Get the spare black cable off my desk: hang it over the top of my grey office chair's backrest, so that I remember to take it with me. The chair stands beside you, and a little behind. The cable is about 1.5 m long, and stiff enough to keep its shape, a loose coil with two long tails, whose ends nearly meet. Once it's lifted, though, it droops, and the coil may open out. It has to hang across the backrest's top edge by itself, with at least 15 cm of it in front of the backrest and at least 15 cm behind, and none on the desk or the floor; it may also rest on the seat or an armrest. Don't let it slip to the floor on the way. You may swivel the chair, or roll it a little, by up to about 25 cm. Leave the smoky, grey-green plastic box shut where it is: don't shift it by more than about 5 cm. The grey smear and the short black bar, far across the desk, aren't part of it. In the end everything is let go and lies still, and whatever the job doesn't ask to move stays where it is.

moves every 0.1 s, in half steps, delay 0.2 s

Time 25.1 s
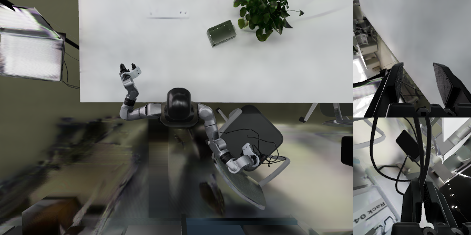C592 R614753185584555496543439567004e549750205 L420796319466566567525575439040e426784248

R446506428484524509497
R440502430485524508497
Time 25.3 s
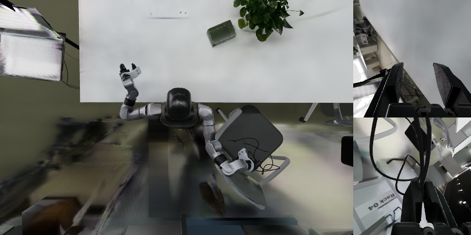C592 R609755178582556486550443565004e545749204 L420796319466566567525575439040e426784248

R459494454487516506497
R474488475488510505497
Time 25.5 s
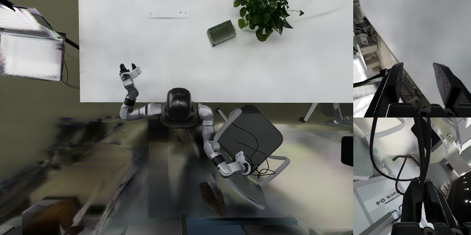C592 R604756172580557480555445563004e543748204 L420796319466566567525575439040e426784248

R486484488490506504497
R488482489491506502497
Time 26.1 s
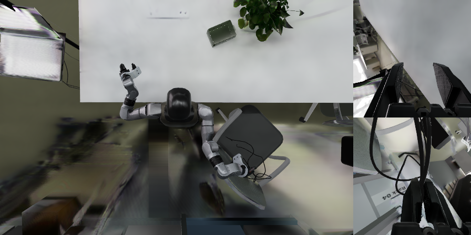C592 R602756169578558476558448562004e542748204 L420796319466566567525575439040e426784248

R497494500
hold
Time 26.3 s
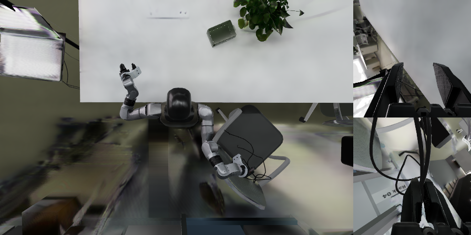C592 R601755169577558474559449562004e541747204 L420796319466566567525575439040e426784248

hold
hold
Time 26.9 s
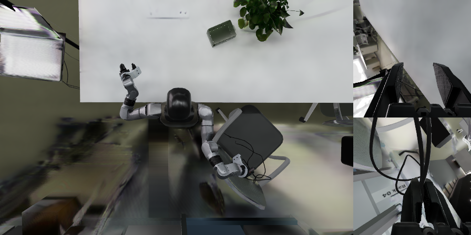C592 R601755169577558474559449563004e541747204 L420796319466566567525575439040e426784248

hold
hold
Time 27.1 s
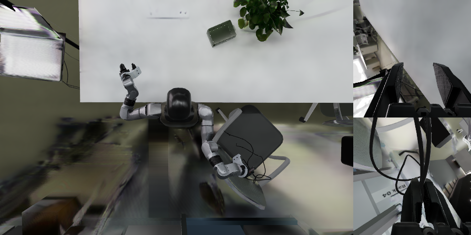C592 R601755169577558474559449563004e541747204 L420796319466566567525575439040e426784248

hold
hold
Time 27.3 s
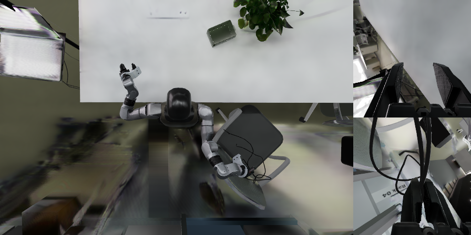C592 R601755169577558474559449563004e541747204 L420796319466566567525575439040e426784248

hold
hold
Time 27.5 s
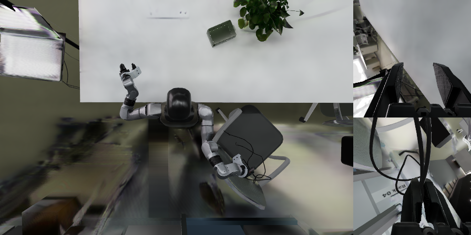C592 R601755169577558474559449563004e541747204 L420796319466566567525575439040e426784248

hold
hold
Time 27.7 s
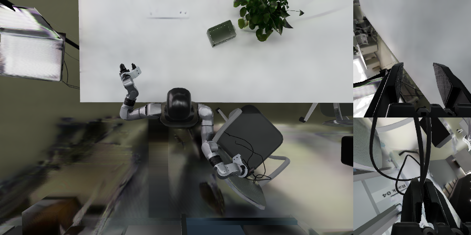C592 R601755169577558474559449563004e541747204 L420796319466566567525575439040e426784248

hold
hold
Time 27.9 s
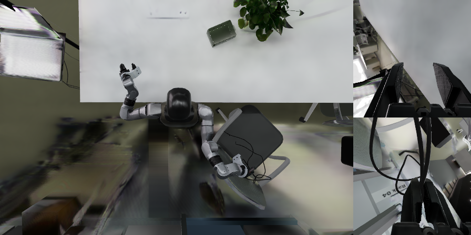C592 R601755169577558474559449563004e541747204 L420796319466566567525575439040e426784248

hold
hold
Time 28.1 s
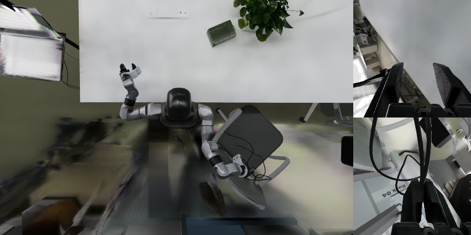C592 R601755169577558474559449563004e541747204 L420796319466566567525575439040e426784248

hold
hold
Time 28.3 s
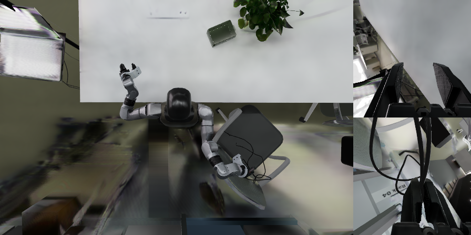C592 R601755169577558474559449563004e541747204 L420796319466566567525575439040e426784248

hold
hold
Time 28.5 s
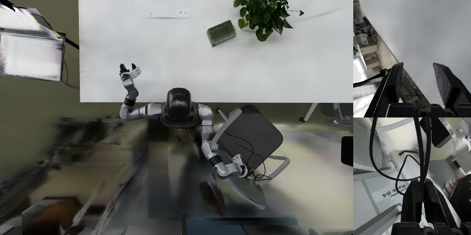C592 R601755169577558474559449563004e541747204 L420796319466566567525575439040e426784248

hold
hold
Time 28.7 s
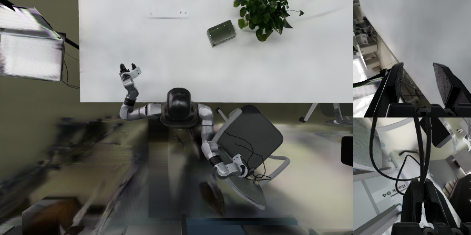C592 R601755169577558474559449563004e541747204 L420796319466566567525575439040e426784248

R481508464497516500497
R461518430492530500497
R439528399487542501497
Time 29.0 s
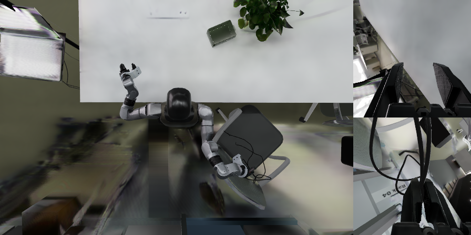C592 R601755168578557474559449562004e541747204 L420796319466566567525575439040e426784248

R432534394486542502497
R422536392484540506497
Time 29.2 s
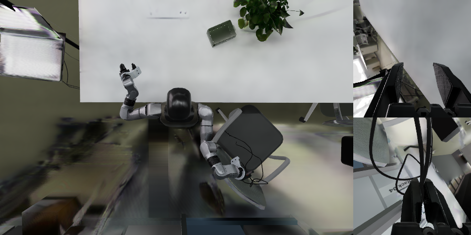C592 R595757159574556462567450556004e538749203 L420796319466566567525575439040e426784248

R416540395484540509497
R410544400485536511497
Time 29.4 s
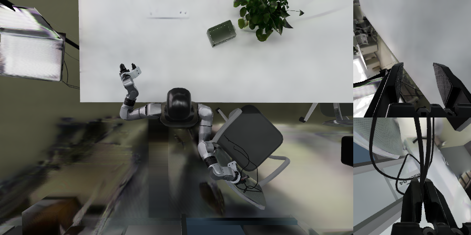C592 R588760150568554451573453549004e535750203 L420796319466566567525575439040e426784248

R407542406484534509497
R411550422487530512497
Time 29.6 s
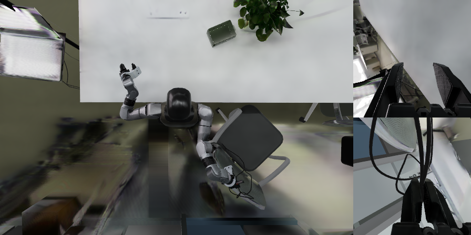C592 R581764142561554442579456542004e534751203 L420796319466566567525575439040e426784248

R413556436492526512497
R434570460501518513497
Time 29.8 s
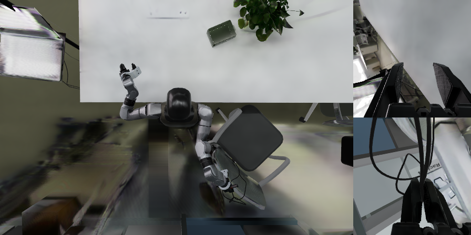C592 R572767134553553434584460536004e532751203 L420796319466566567525575439040e426784248

R449578476505516512497
R469576490508510509497
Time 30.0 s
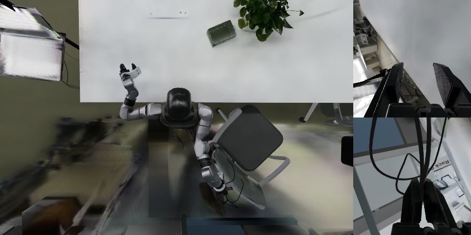C592 R568771131549553431586462532004e532753203 L420796319466566567525575439040e426784248

R482566495508506509497e497518500
R492540497504504507497
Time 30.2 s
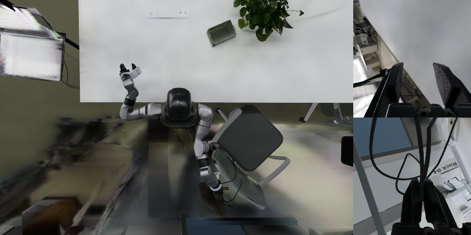C592 R564779129545556431589463527004e531755203 L420796319466566567525575439040e426784248

R496522498
R501504499
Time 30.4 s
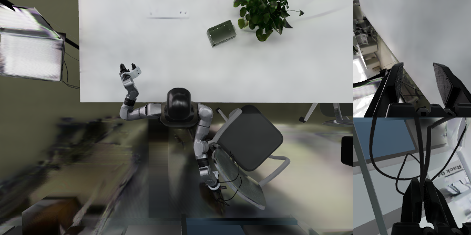C592 R562785129542560431590465524004e531757203 L420796319466566567525575439040e426784248

R500504500
R500504500
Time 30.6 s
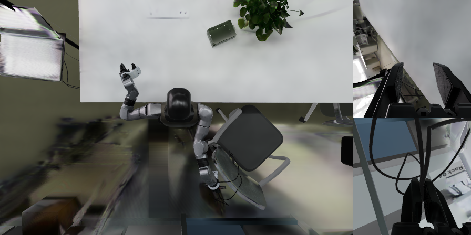C592 R562785129542559431590465524004e531757203 L420796319466566567525575439040e426784248

R501504501
hold
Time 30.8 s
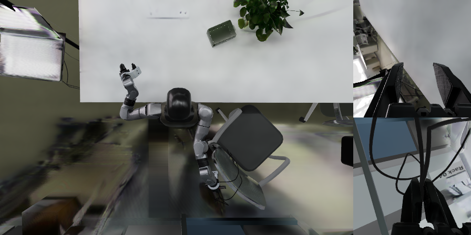C592 R562785129542559431590465524004e531757203 L420796319466566567525575439040e426784248

hold
hold
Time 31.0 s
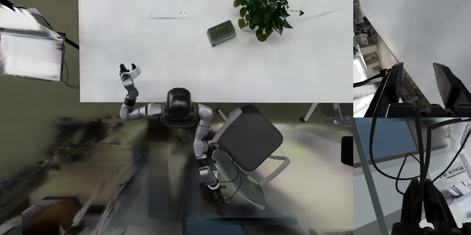C592 R562785129541559431591465524004e531757203 L420796319466566567525575439040e426784248

hold
hold
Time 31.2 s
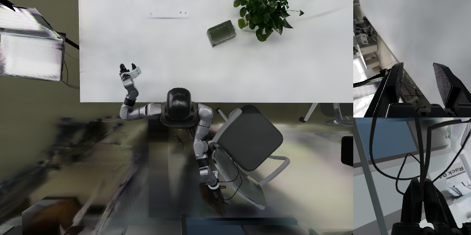C592 R562785129541560431591466524004e531757203 L420796319466566567525575439040e426784248

hold
hold
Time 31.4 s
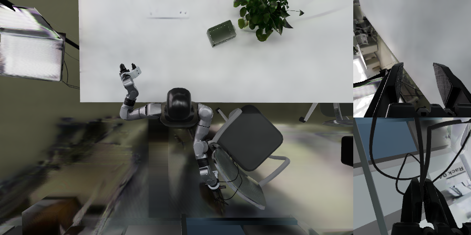C592 R562785129541560431591466524004e531757203 L420796319466566567525575439040e426784248

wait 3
R500500500500500500540
R500500500500500500540
R500500500500500500531
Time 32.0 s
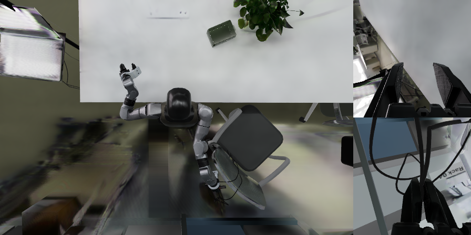C592 R562785129541560431591466524014e531757203 L420796319466566567525575439040e426784248

R500500500500500500511
hold
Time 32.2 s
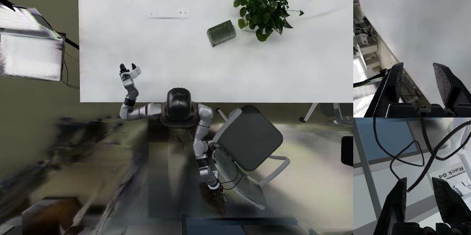C592 R562785129541560431591466524042e531757203 L420796319466566567525575439040e426784248

hold
hold
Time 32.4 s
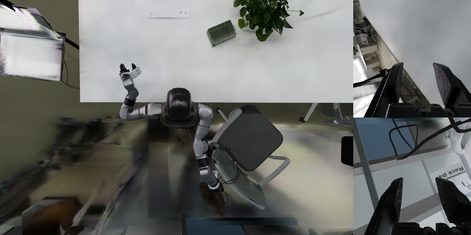C592 R562785129541560431591466524044e531757203 L420796319466566567525575439040e426784248

hold
R489484521500490500500
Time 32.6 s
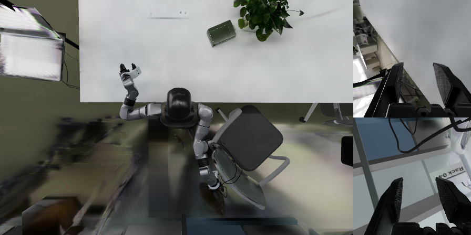C592 R562785129541560431591466524044e531757203 L420796319466566567525575439040e426784248

R475470541500482500500
R472454555500472500500
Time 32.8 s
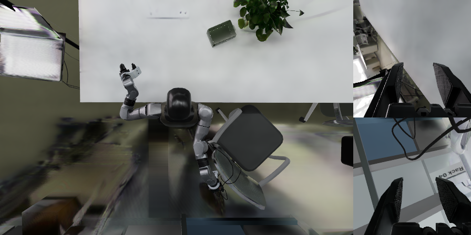C592 R562785129542560431590465525044e530757203 L420796319466566567525575439040e426784248

R489440556499462499500
R492434545500462500500
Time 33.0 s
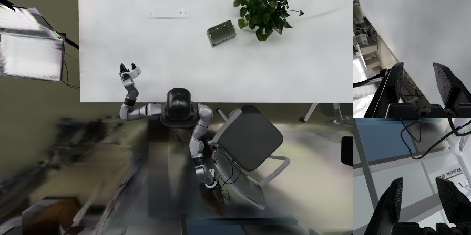C592 R557782134546560434589465531044e523757205 L420796319466566567525575439040e426784248

R488438532501468504500
R488466516503484503500
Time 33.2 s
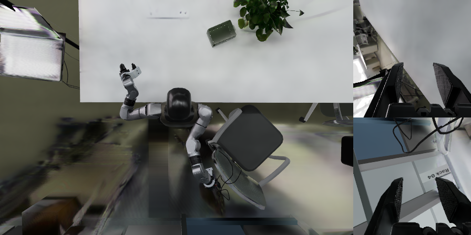C592 R557774139556558440583464543044e521752206 L420796319466566567525575439040e426784248

R487494506504496502500
R490506501
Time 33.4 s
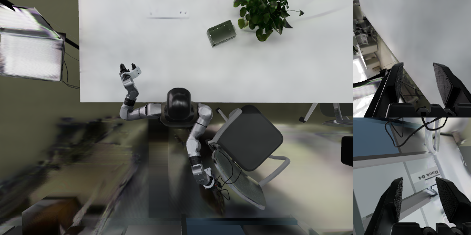C592 R557769141560558445580465549044e521749206 L420796319466566567525575439040e426784248

R493502498
R493502498
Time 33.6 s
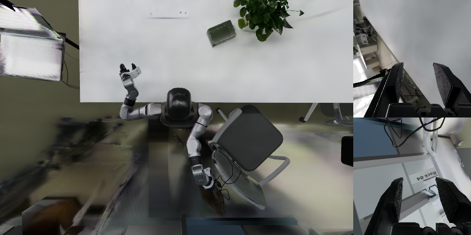C592 R556770141560559446579464549044e521748206 L420796319466566567525575439040e426784248

R493500498
hold
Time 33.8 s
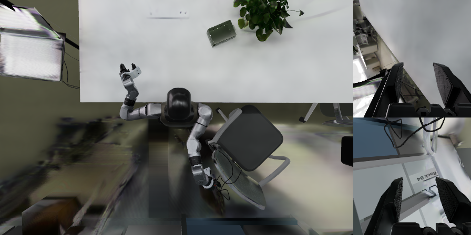C592 R556770141560559446580464548044e521748206 L420796319466566567525575439040e426784248

hold
hold
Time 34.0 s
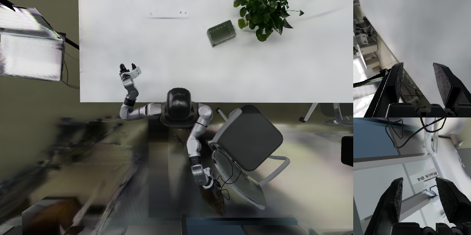C592 R556770141559559445580464548044e521748206 L420796319466566567525575439040e426784248

hold
hold
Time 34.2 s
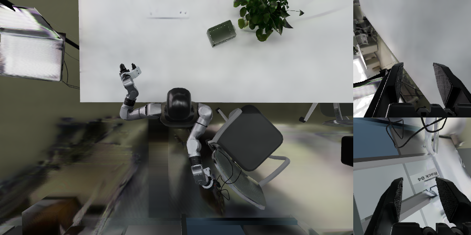C592 R555770141559559445580464548044e521748206 L420796319466566567525575439040e426784248

hold
hold
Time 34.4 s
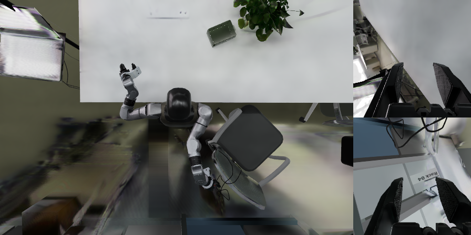C592 R555770141559559445580464548044e521748206 L420796319466566567525575439040e426784248

hold
hold
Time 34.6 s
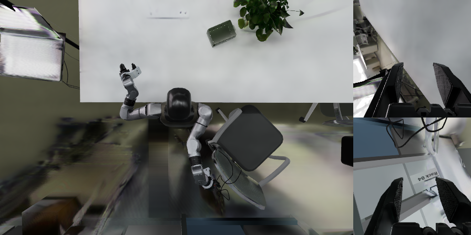C592 R555770141559559445580464548044e521748206 L420796319466566567525575439040e426784248

hold
hold
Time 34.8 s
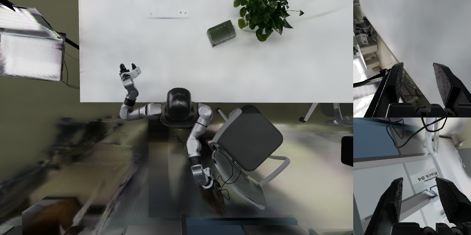C592 R555770141559559445580464548044e521748206 L420796319466566567525575439040e426784248

hold
hold
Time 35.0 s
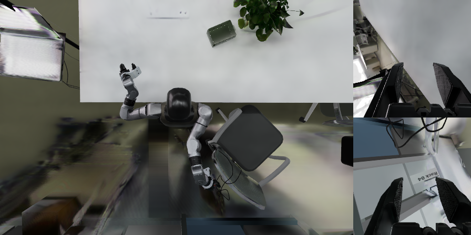C592 R555770141559559445580464548044e521748206 L420796319466566567525575439040e426784248

hold
hold
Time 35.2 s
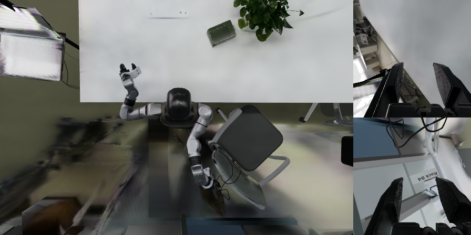C592 R555770141559559445580464548044e521748206 L420796319466566567525575439040e426784248

done
